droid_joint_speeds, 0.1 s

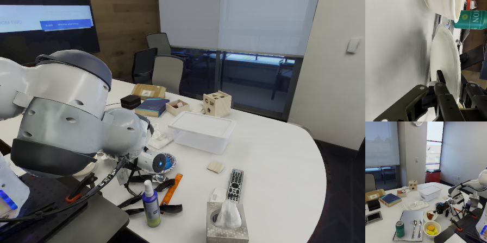R joints -80 83 42 -122 9 147 -50, 440 50 69, 18 92 -35, 7 35 94, 21. Camera -45 -646 659, 73 49 -48, 54 -84 -3

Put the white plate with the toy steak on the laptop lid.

[-0.05, -0.02, 0.02, 0.02, 0.03, -0.13, 0.02, 0.77]
